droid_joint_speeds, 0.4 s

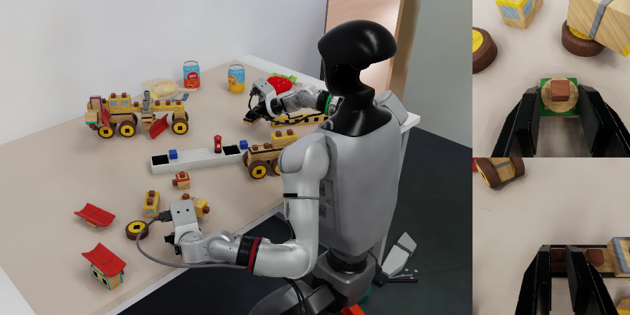R joints -58 -38 33 29 55 33 -2, 468 -134 64, 83 24 -50, 28 -96 0, 13. L joints 19 26 44 -13 -12 22 -64, 200 304 11, 81 -30 -50, -35 -94 0, 31. Camera -525 738 754, 65 -54 -54, -64 -77 -1

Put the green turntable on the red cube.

[0.83, -1.13, -0.36, -0.98, 0.30, -0.07, 0.74, 1.00, 0.00, 0.00, 0.00, 0.00, 0.00, 0.00, 0.00, 0.79]
